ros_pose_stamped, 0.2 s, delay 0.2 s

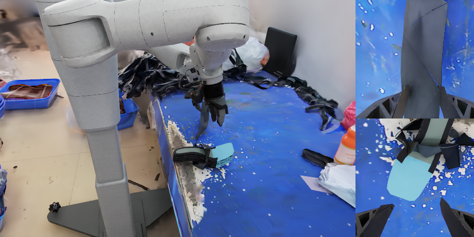R 387 -54 185, 19 -8 -98, -6 99 -10, 55. L 431 203 76, 28 7 -96, -90 38 -23, 33. Camera 75 -765 683, 19 82 -54, 97 -23 0
right_pose: {position: {x: 0.3874, y: -0.0539, z: 0.1846}, orientation: {x: -0.037, y: 0.994, z: -0.046, w: 0.093}}
right_gripper: {position: 0.0554}
left_pose: {position: {x: 0.4314, y: 0.2031, z: 0.0757}, orientation: {x: -0.555, y: 0.819, z: -0.048, w: 0.138}}
left_gripper: {position: 0.0330}

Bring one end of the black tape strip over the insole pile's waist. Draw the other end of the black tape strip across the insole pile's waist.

right_pose: {position: {x: 0.3788, y: -0.1586, z: 0.2200}, orientation: {x: 0.241, y: 0.968, z: 0.006, w: 0.069}}
right_gripper: {position: 0.0563}
left_pose: {position: {x: 0.4380, y: 0.1527, z: 0.1380}, orientation: {x: -0.338, y: 0.881, z: -0.092, w: 0.317}}
left_gripper: {position: 0.0000}
